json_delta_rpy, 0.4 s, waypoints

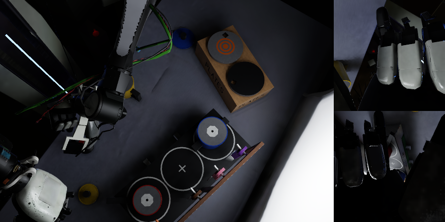R 320 -282 201, -33 -6 -94, -93 -15 34, 90, tips 39 129 71, 43 10 79, 22 74 7, 36 73 -8, 46 74 -26. L 259 -102 91, 26 0 -96, -96 0 -26, 64, tips 46 -112 68, 46 -22 72, 24 -71 8, 36 -69 -6, 50 -67 -21. Camera 542 -80 833, -16 23 -96, 82 58 0

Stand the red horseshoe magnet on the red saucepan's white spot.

{"right": {"position": {"x": 0.1, "y": 0.1, "z": 0.0}, "rotation": {"roll": 0.0, "pitch": 0.0, "yaw": 0.1}, "grip": 0.99, "thumb": {"thumb_x": 0.1, "thumb_y": -0.4, "thumb_z": 0.0}, "index": {"index_x": 0.2, "index_y": 0.7, "index_z": 0.0}}, "left": {"position": {"x": 5.4, "y": -15.0, "z": -40.0}, "rotation": {"roll": -0.4, "pitch": 0.4, "yaw": -0.7}, "grip": 0.62, "thumb": {"thumb_x": -0.1, "thumb_y": -0.7, "thumb_z": 0.1}, "index": {"index_x": -0.1, "index_y": 0.7, "index_z": 0.1}}}
